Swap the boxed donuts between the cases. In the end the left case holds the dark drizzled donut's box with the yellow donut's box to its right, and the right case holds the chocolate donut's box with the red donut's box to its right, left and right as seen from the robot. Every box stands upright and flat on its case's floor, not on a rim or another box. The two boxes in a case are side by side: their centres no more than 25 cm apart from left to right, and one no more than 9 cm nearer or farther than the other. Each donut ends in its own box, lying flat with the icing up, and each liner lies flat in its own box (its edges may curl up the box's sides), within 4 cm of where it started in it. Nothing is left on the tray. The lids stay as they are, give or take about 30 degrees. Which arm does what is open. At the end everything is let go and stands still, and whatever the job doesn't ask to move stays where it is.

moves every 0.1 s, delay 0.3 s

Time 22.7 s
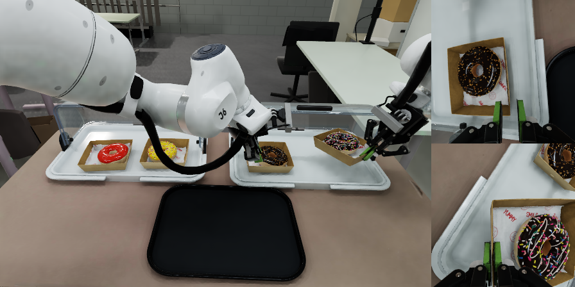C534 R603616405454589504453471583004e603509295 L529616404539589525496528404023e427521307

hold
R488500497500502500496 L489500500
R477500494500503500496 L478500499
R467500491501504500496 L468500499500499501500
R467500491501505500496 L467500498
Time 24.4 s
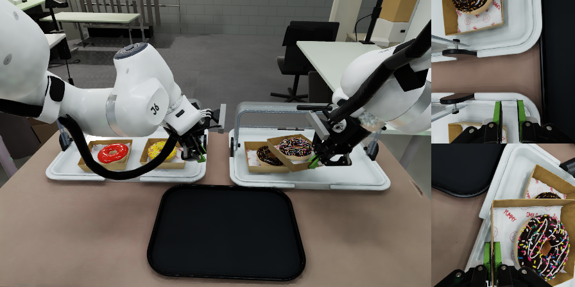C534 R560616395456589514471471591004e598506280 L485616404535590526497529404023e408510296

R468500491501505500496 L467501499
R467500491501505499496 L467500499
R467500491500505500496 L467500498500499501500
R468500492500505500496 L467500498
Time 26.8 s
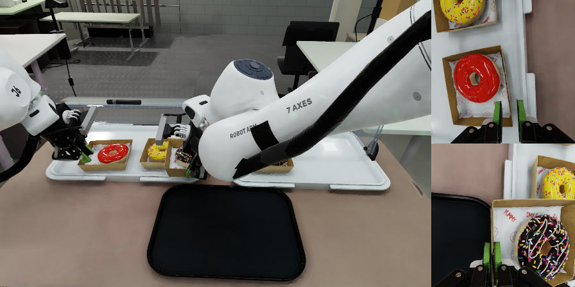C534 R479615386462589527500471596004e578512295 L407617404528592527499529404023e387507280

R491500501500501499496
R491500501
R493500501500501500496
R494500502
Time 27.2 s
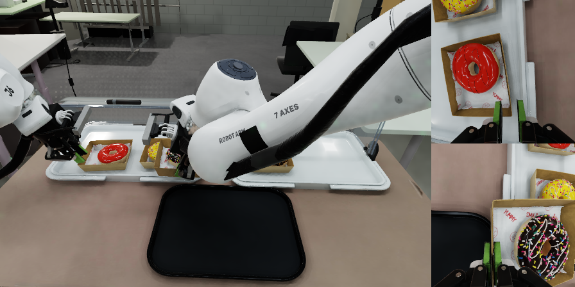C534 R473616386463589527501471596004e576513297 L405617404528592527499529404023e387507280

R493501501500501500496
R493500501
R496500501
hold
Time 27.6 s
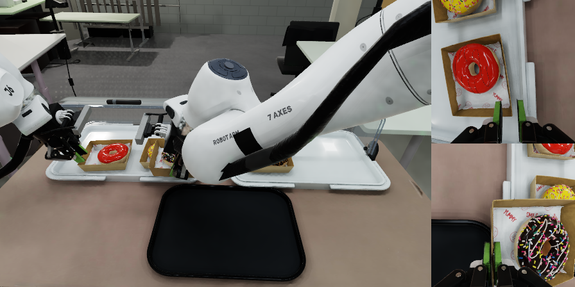C534 R470616387463589527502472596004e575514299 L405617404528592527498529404023e387507280

hold
hold
hold
L498508504500499500493
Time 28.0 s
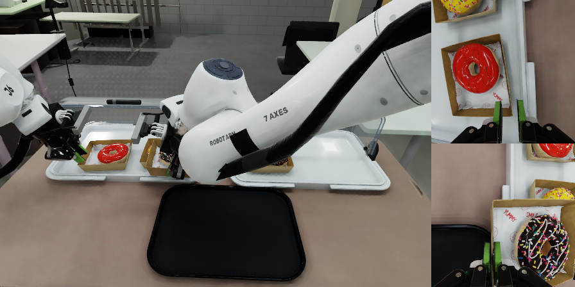C534 R469616387463589527502472596004e574515299 L405617404528592527498529404023e387507281

L497516508500499500493
L497523511500499500494
L500522511
L500516508
L499512506
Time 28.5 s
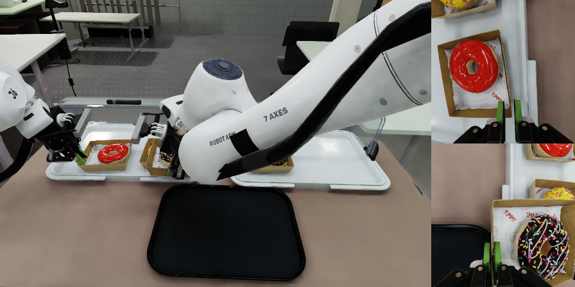C534 R469616387463589527502472596004e574515299 L404622406528592527499528404016e389507284

L499507507
L500504508
L500506508
L500510505
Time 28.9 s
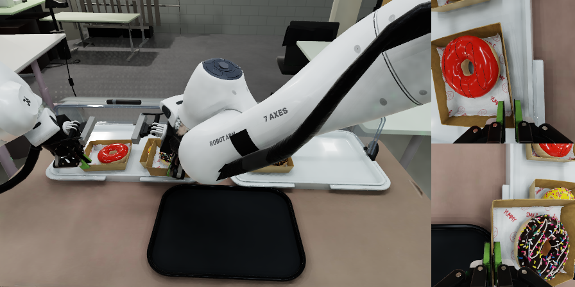C534 R469616387463589527502472596004e574515299 L404627408528592527500528404016e392508291

L499508503500500501495
L499503502501500501495
L500499501501500500490
L500501500500500500494
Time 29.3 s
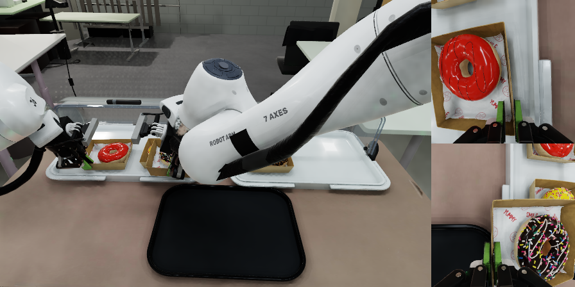C534 R469616387463589527502472596004e574515299 L404630410528592527499528404015e393508294

L500501500500500500490
L500501500500500500495
L499501500500500500495
L499502500
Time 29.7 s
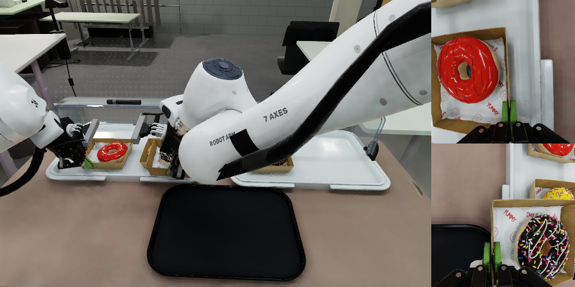C534 R469616387463589527502472596004e574515299 L404630410528592527499529404005e393508294

L500495499
L500489497
L499478493
L498474490
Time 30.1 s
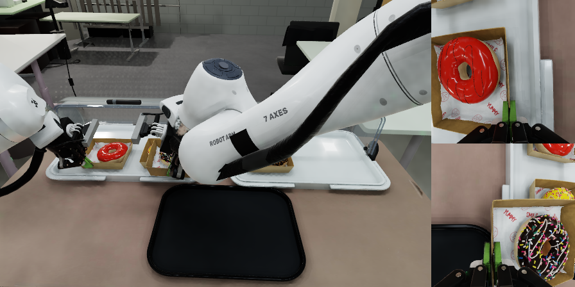C534 R469616387463589527502472596004e574515299 L404629410528592527499529404003e392508292

L498472489
L500474490
L500486495
L499497498
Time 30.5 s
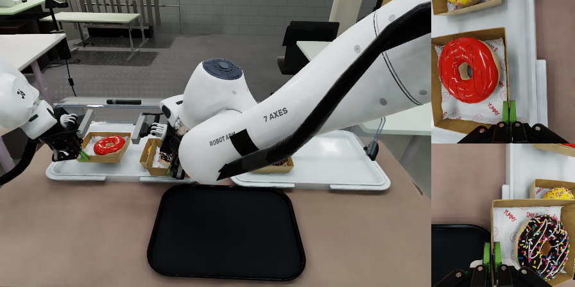C534 R469616387463589527502472596004e574515299 L404619407529592527499529404003e389507286

L499504500
L500502501
hold
hold
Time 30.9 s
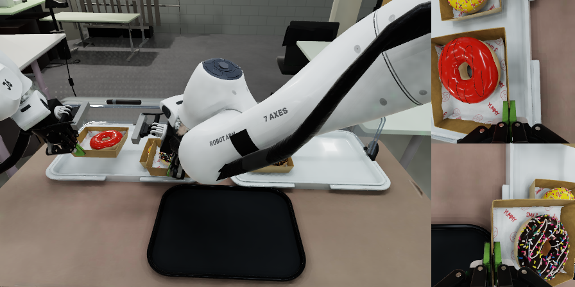C534 R469616387463589527502472596004e574515299 L404615406528592527499528404003e387507281

R490500505 L492501494
R480500510 L484501486
R471501515 L475499480
R470501517 L473498479
R469499517 L471500482
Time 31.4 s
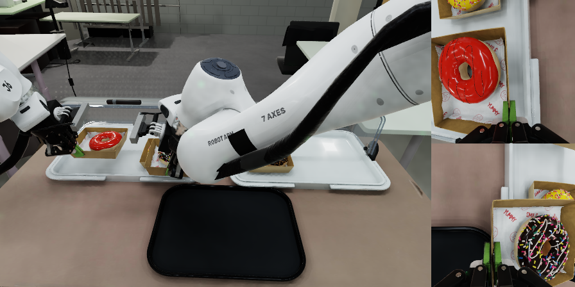C534 R465616389463589527502471596004e572517302 L401616404528592527499528404003e386507279

R469499516 L471501484500501500497
R469500516 L470500487
R469500516 L469499488
R469499516 L468499491500501500497
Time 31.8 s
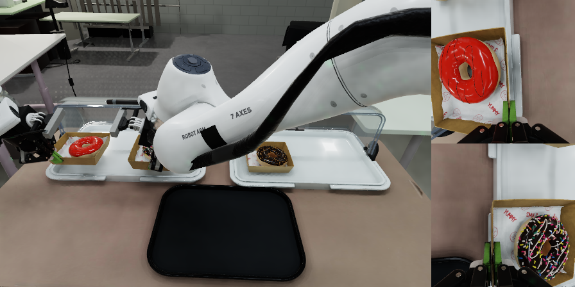C534 R453616395463589527502472596004e564524309 L389616396528592527499529404003e382507272

R469499516 L468499494
R469499517 L467499497
R469500517 L466500499499501501497
R469500517 L470501501
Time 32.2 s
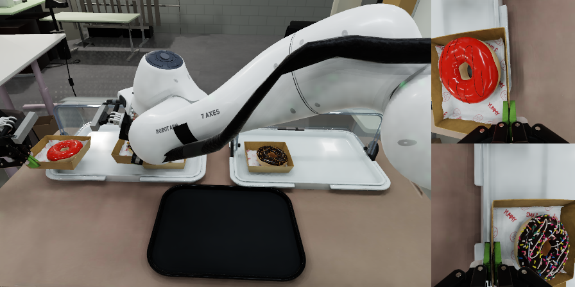C534 R440616402463589527502471596004e555534315 L375615393528592528499529404003e380508270

R469501516 L474500502
R474510514 L486500501
R481516510 L496500500
R490513507
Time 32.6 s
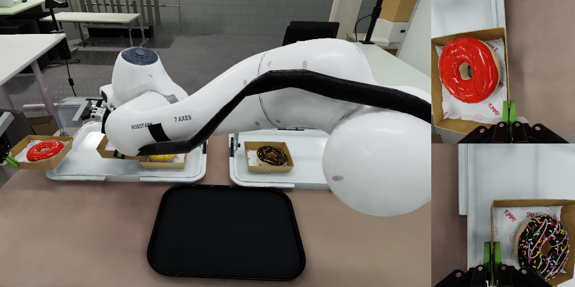C534 R427617408463589527502471596004e547547320 L363615393527592527498529404003e380508271

R496509503
R500509501
R500513501
R499511501
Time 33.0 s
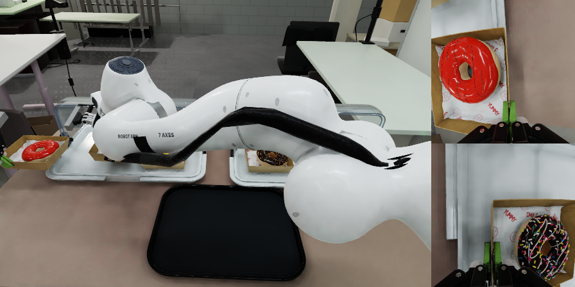C534 R422623411463589527502471596004e541559322 L362615393528592527497529404003e380508273

R499506501
R499504500
R500506501
R500508501
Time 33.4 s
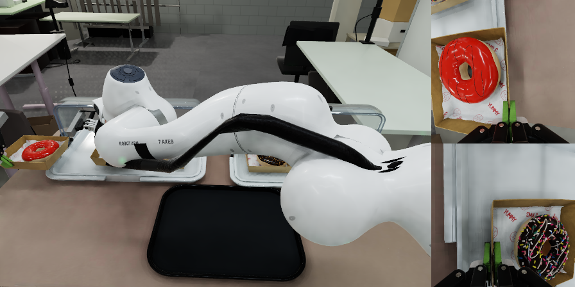C534 R422627411464589527502472596004e541561323 L362615393528592527497529404003e380508273

R500509500
R501507500500501500519
R501506500500501500519
R501505500499500500518
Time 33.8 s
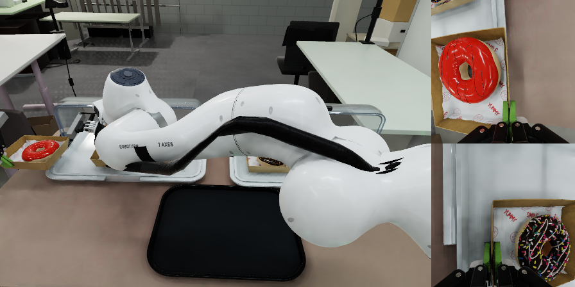C534 R421629411463589528502471596004e540561323 L362615393528592527497529404003e380508273

R500499501500500501509
hold
hold
hold
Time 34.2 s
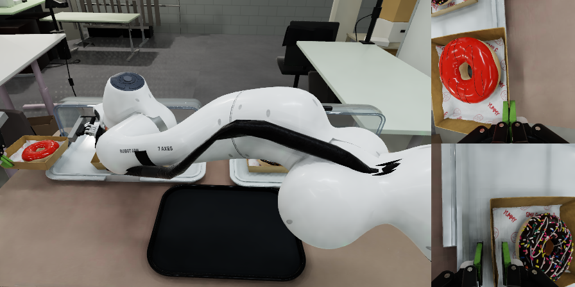C534 R422631411464589528503471596023e540562323 L362615393528592527497529404003e380508273

hold
hold
hold
hold
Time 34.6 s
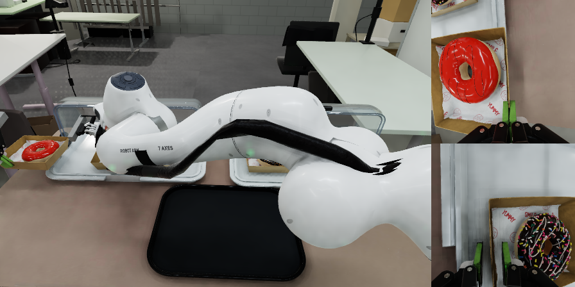C534 R422630411464589528503471596023e540561323 L362615393528592527497529404003e380508273

hold
R500489496
R500478493
R503469489 L511500500
R506469488 L522500499
R515478486 L532500499
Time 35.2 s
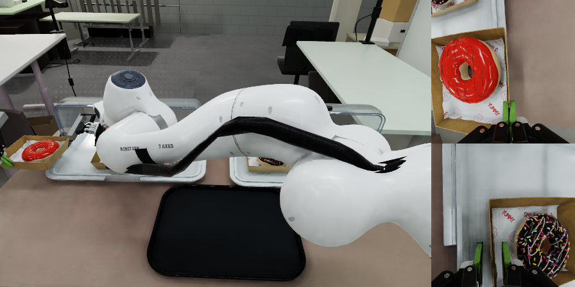C534 R421626410463588528503471596023e541558322 L362615393528592527497529404003e380508272

R524485485 L532500498
R532492486 L533500498
R533495487 L534500497
R533498487 L533500497
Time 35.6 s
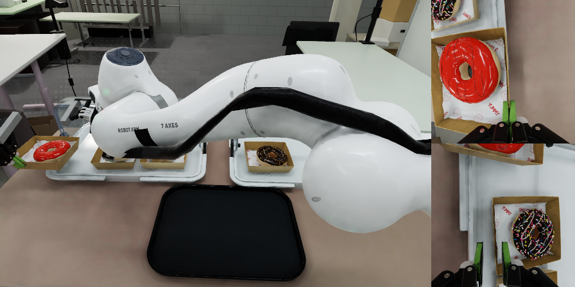C534 R427615405463589528503471596023e547545318 L373615393528592527497529404003e380508270

R533498488 L533500498
R534497489 L533500498
R534497490 L534500498
R533497491 L533499498
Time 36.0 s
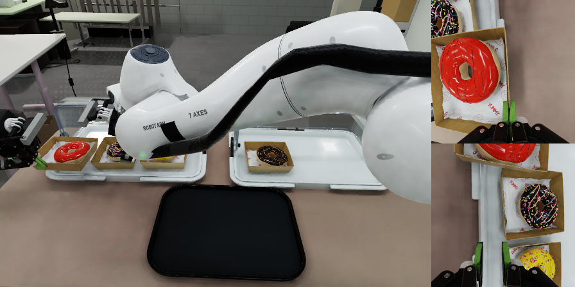C534 R441613399463589528503471596023e556531313 L388616392528592527497529404003e381508267

R533498492 L533499498
R534498492 L533500498
R534498492 L533500498
R534498494 L533500499
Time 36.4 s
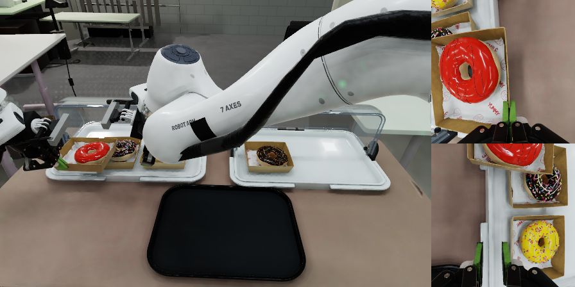C534 R455612396463589528503471596023e566522307 L402615391528592527497528404003e382508266

R534498495 L534500499
R534499496 L534501499
R534499495 L533501499
R534499496 L533500499
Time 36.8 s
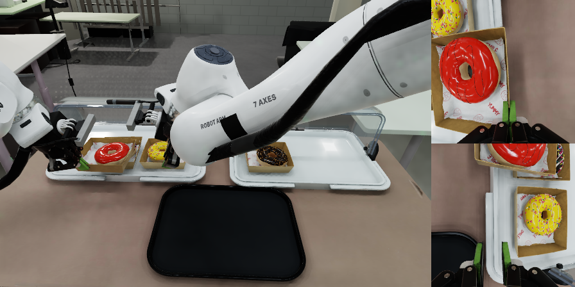C534 R470611393464589528503471596023e574515301 L417615390528592527497529404003e383508267

R533499497 L533500499
R533499497 L534501500
R533499497 L534501500
R534498496 L534500500
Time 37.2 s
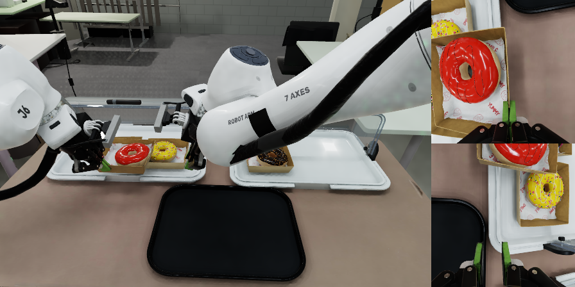C534 R484611392463589528503471596023e580511294 L431615389528592527497529404003e386507269

R533498497 L533500500
R533499497 L533500500
R534499497 L534501500
R534499497 L534501500
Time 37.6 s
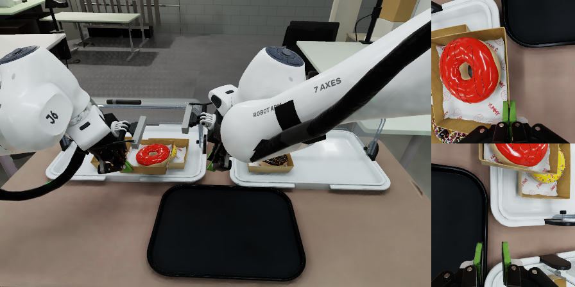C534 R501611390463589528503471596023e586508286 L447615389528592527497529404003e390507273

R534498497 L533501500
R533499497 L533500500
R533498497 L534500500
R533498496 L534501500
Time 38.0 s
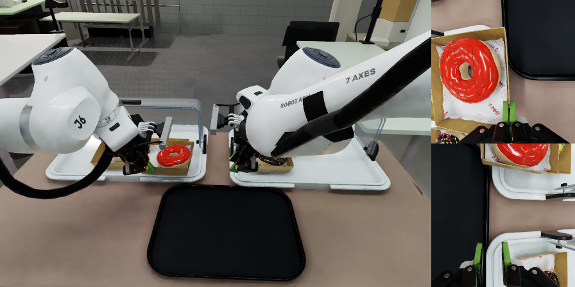C534 R514611389463589528503471596023e590507279 L460615388528592527497529404003e394506277

R534498497 L533501500
R534499497 L533500500
R533499497 L533500500
R533498497 L534501500
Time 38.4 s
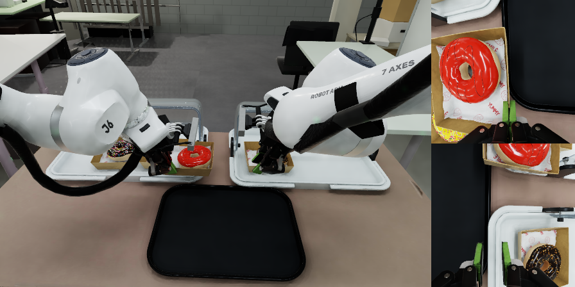C534 R528610387463589528503471596023e595506273 L474615387528592527497529404003e399507281

R533498497 L534501500
R533498497 L534501500
R533498497 L533501500
R533498497 L533501500
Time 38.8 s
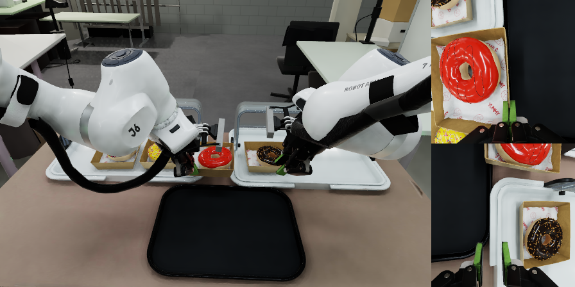C534 R543610386463589528503471596023e600506267 L489615386528592527497529404003e404508286

R534498497 L534500501
R534499497 L534500501
R534498497 L534501502
R534498497 L533501504
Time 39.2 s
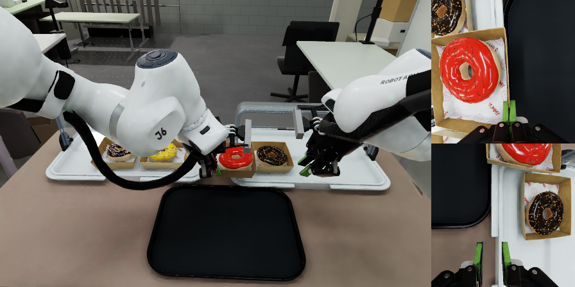C534 R557610385463589528503471596023e603507261 L503615386528592527497529404003e410510292

R534498497 L533500505
R534499497 L533500506
R534499498 L533501507
R534498498 L533501509
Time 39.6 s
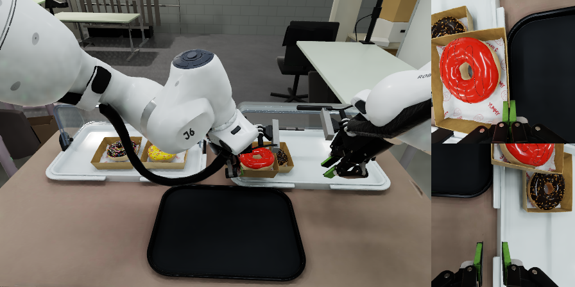C534 R572610383463589528503471596023e606508257 L517615387528592527497529404003e416513298

R535498497 L533501511
R534498497 L532500512
R534498498 L532500513
R534498498 L531500514
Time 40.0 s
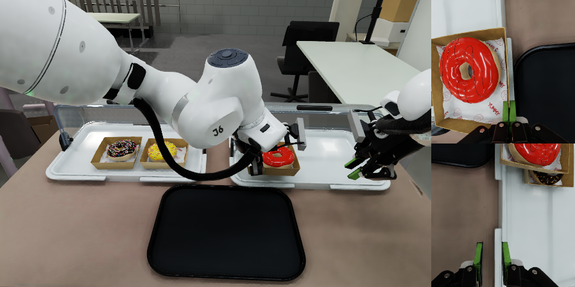C534 R586610382463589528503471596023e608508254 L531615390528592527497529404003e424518305

R535497498 L531500515
R535498498 L531500516
R535498498 L531500517
R532499498 L531500517
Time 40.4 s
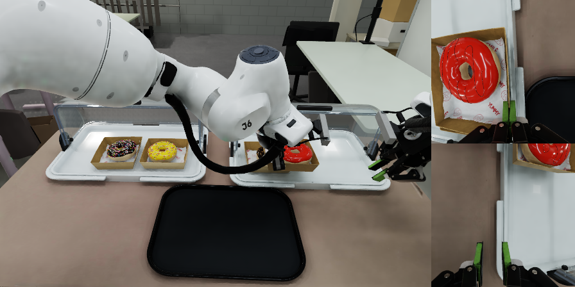C534 R601610381463589528503471596023e610509252 L545616394528592527497529404003e432526311

R529499499 L530500517
R516499501 L530502517
R505499501 L530503517
L524512514
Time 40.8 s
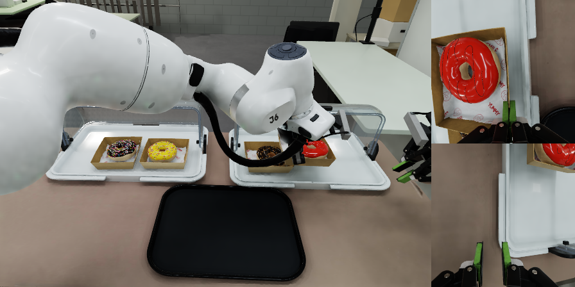C534 R614609379463588529503470595023e610509252 L558616400528592527497529404003e442537317

L517517510
R502499501 L508514507
R502499501 L503510505
L499510503
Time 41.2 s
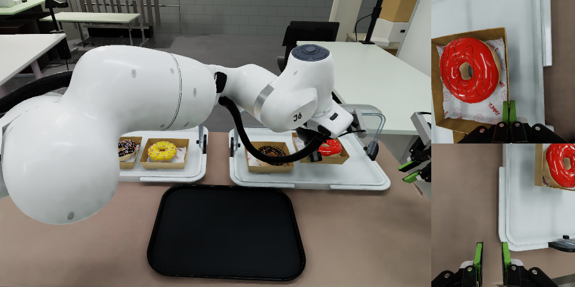C534 R615609379463588528503471596023e611509253 L568621405528592526497528404003e450550321

L500513502
L500512502
L500507502
L499506502
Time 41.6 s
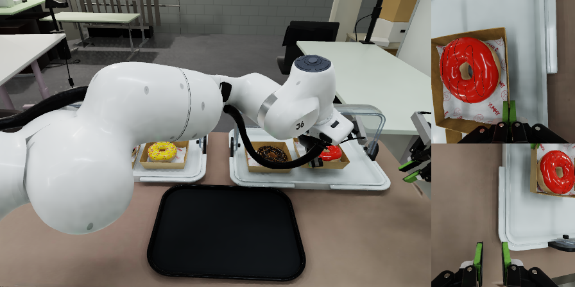C534 R615609379463588528503471596023e611509253 L570625406528592526497528404003e452555322

L499507502
L499508502
L499507502
L499504502500500500520
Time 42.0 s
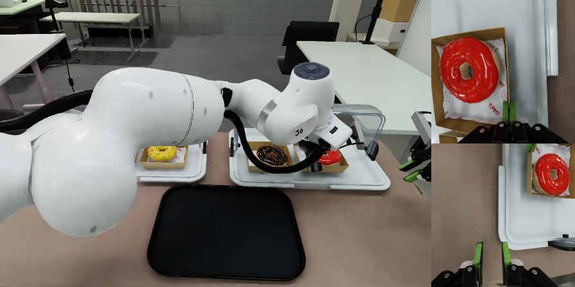C534 R615609379463589528503471596023e611509253 L570628406528592526497528404003e452556323

L498503502500500500520
L498503502500500500519
L498501502500500500509
L498501501
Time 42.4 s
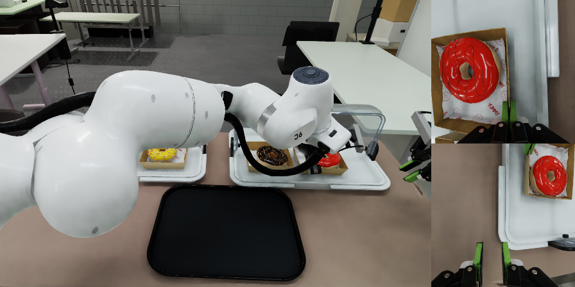C534 R615609379463589528503471596023e611509253 L570630406528592527497528404014e452556323

L498500501
L498500501
L498500501
L498501501
L498501501
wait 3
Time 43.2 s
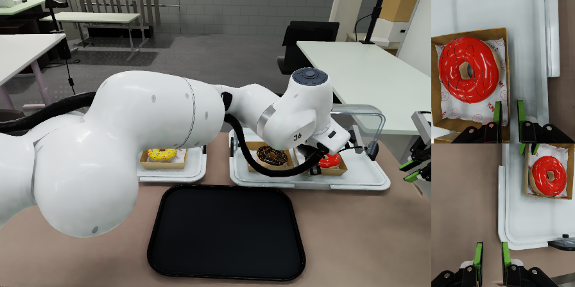C534 R615609379463589528503471596023e611509253 L570630406528592527497529404023e452556323

hold
L500489497
L500478493
L498469490
L497468489
L493471487500500500512
